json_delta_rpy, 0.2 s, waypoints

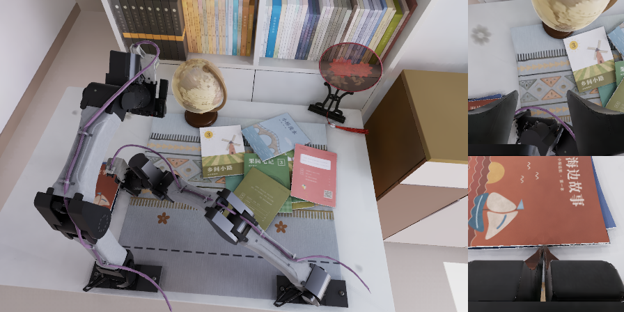R 290 375 15, 5 92 -40, 100 -5 -1, 0. L 429 226 301, 69 -9 -72, -13 -99 1, 69. Camera -100 -35 966, 50 2 -87, 7 -100 2

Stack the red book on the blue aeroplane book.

{"right": {"position": {"x": 2.7, "y": -9.1, "z": 8.0}, "rotation": {"roll": 0.3, "pitch": -0.1, "yaw": 0.3}}, "left": {"position": {"x": -0.2, "y": 0.1, "z": 0.2}, "rotation": {"roll": -0.1, "pitch": 0.0, "yaw": 0.0}, "grip": 0.80}}
